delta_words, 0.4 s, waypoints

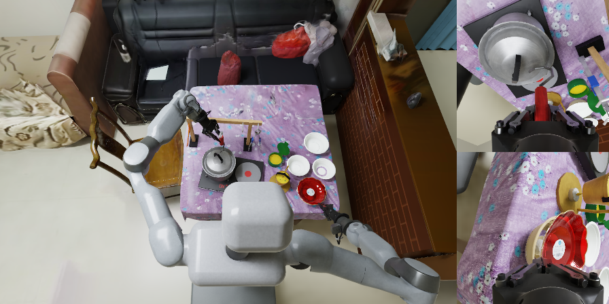R 492 1390 391, -24 72 65, -26 -69 67, 2. L -44 1154 662, 53 81 -25, 51 -6 86, 22. Camera 1463, 0 89 46, 100 0 0

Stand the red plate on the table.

R right 1 up 39 near 1 tipaway 0 close 2 L right 0 close 22
